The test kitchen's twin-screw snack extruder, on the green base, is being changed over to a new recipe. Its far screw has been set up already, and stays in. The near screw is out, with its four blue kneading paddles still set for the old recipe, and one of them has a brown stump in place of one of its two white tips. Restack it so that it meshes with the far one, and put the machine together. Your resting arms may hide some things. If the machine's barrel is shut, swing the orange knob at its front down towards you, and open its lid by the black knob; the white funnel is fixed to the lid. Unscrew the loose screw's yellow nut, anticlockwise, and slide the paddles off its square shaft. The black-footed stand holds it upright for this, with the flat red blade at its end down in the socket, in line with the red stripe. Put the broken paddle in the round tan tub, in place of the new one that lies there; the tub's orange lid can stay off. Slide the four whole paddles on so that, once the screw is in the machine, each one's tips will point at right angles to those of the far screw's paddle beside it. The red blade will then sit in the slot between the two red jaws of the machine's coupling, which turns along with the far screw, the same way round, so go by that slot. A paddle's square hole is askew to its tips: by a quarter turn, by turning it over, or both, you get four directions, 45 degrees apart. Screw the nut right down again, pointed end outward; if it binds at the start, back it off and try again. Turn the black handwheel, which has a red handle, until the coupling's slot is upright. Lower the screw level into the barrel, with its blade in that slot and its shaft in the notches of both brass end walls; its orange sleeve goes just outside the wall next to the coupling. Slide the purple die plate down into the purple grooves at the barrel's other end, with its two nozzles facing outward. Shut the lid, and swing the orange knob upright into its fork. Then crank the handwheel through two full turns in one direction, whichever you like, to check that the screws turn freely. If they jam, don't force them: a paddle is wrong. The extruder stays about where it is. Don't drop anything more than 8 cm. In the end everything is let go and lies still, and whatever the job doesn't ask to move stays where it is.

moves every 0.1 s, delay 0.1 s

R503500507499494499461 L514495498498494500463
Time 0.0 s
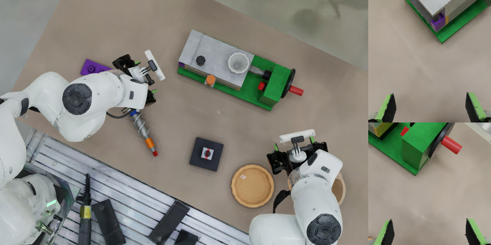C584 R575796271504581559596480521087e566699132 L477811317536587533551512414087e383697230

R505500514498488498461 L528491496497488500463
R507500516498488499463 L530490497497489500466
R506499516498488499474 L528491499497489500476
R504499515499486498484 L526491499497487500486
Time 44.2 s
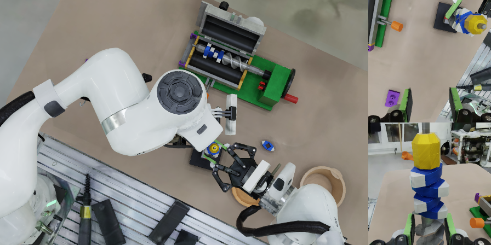C584 R519784265421518559560500580038e578699136 L502754278500600500496500400050e393698230

R500497499 L520495485500516500500
R499497500 L518496486500511500500
L516498488500509501500
L514497491500512500500
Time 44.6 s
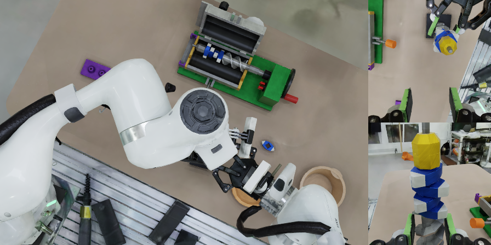C584 R519784265421517559560500580038e578699136 L509753272500600500479500402050e398699233

L518495485500512500500
L511498491500506500500
L507498496500505500500
L507498496500507500500
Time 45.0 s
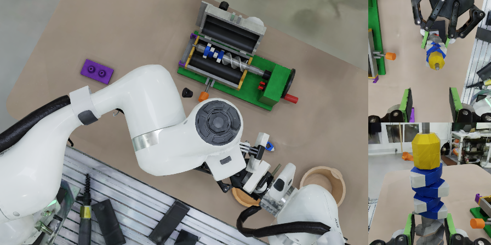C584 R519784265421517559560500580038e578699136 L514752268500600500466500406050e401700235

L510498492500507500500
L508499494500505500500
L506498497500504500500
L505498496500504500500
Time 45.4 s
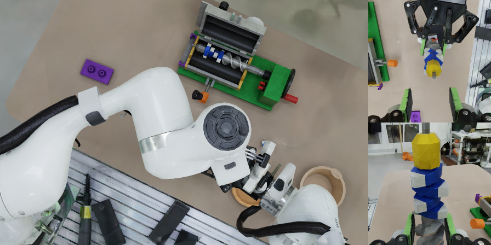C584 R518783265421517559560500580038e578699136 L518751266500600500459500409050e404700237

L506498494500504500500
L506499495500504500500
L503499497
hold
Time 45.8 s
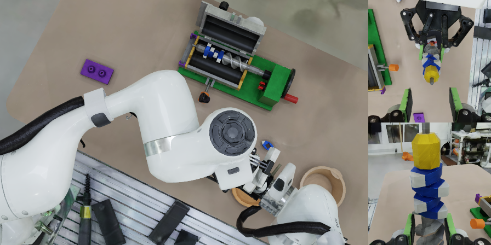C584 R518783265421517559560500580038e578699136 L520751264500600500454500411050e405701237

hold
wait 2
L500503500500493500500
L500507500500486500500
L501511499500483500500
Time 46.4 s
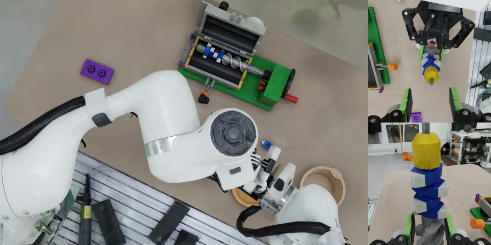C584 R518783265421517559560500580038e578699136 L520751264500600500460500408050e405701237

L502511499500483499500
L502510498500483499500
L501509498500483499500
L501511499500487499500
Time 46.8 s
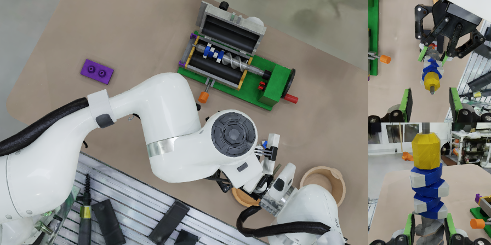C584 R518783265421517559560500580038e578699136 L520756263500600500485500401050e405701237

L501512499500491499500
L500509499500494499500
L500507499
L500506499
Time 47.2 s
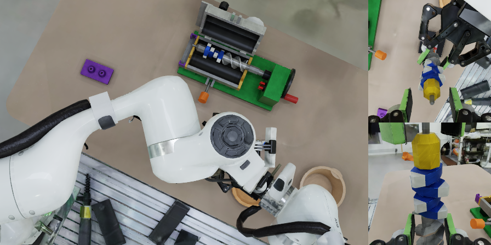C584 R518783265421517559560500580038e578699136 L521760263500600501497501400050e404701237

L500508499
L500508500
L500507500
L500505500
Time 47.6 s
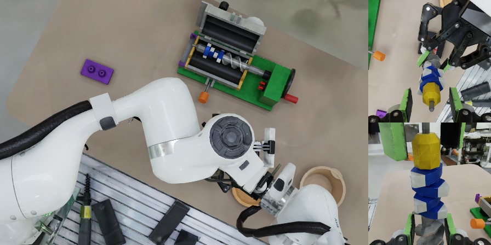C584 R518783265421517559560500580038e578699136 L521762263500600501497501400050e404700236

L500502499500500500460
L500500499500500500460
L500500499500500500460
L500500500500500500463
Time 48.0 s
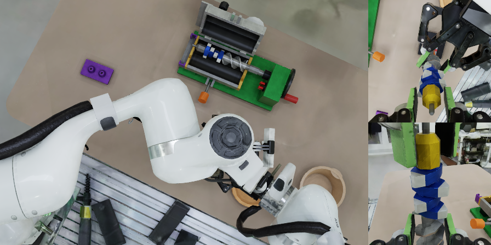C584 R518783265421517559560500580038e578699136 L521763263500600501497501400031e404700236

L500500500500500500473
L500500500500500500477
L500500500500500500477
R500499500500500500522 L500500500500500500477
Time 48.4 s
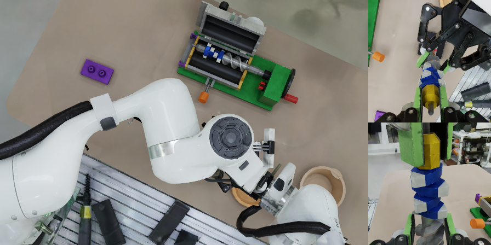C584 R518783265421517559560500580038e578699136 L521763263500600501497501400023e404700236

R500499500500500500522
R500499500500500500522
R501501499499500500515
R512500490499500500505
